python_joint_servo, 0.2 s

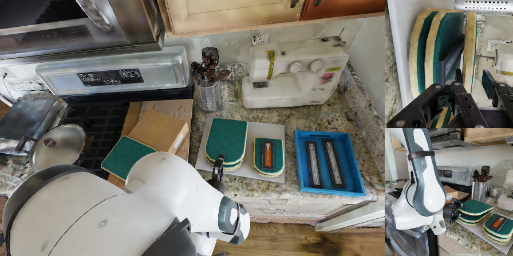R joints -24 15 -5 -161 162 108 -87, 471 -183 92, 95 -19 -25, 24 -4 97, 31. Camera 142 -205 847, 53 16 -83, 7 -99 -15
arm.servo_j([-0.411, 0.265, -0.085, -2.803, 2.834, 1.889, -1.525])
arm.gripper.move(0.031)

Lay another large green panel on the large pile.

arm.servo_j([-0.435, 0.213, -0.042, -2.781, 2.847, 2.053, -1.507])
arm.gripper.move(0.039)
